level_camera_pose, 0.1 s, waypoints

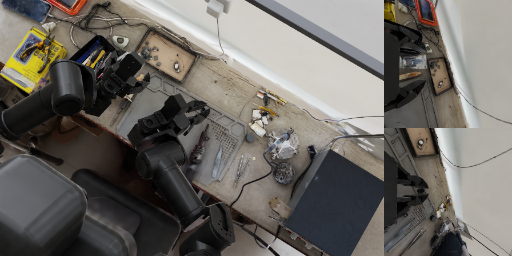R 35 1293 242, 71 59 38, 53 -11 -84, 15. L -168 1256 372, 28 75 60, 72 25 -64, 84. Camera 1363, 0 99 14, 100 0 0
R509823310571559538553489416015 L458814343528575560572525436084

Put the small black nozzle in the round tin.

R518824303575558532548487413009 L465816336537578550555524420084
